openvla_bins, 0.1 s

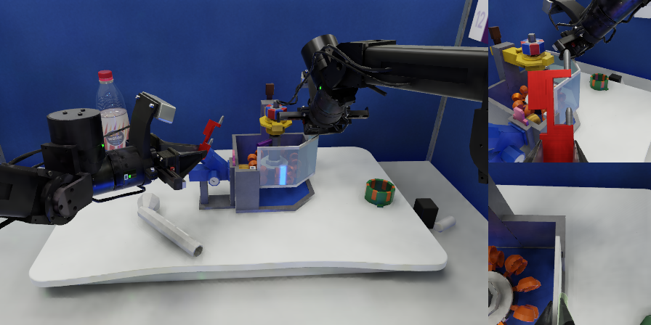R 146 -63 787, -4 30 95, 100 -3 5, 3. L -76 -16 613, 79 -21 57, 61 38 -70, 22. Camera 465, 0 -88 -48

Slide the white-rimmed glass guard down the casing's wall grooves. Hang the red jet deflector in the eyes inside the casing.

128 130 129 128 128 128 0 128 128 128 128 128 128 0
